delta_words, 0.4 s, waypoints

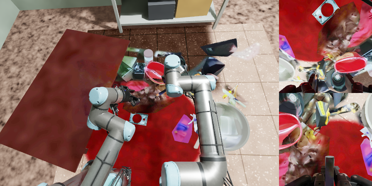R 119 914 431, 4 100 2, 55 -1 -83, 19. L -87 823 347, 45 83 34, -61 0 79, 62. Camera 1266, -7 91 40, 100 8 0

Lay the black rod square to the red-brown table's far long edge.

R left 96 up 17 near 16 cw 1 close 19 L right 52 down 57 away 31 tipaway 1 cw 5 open 1
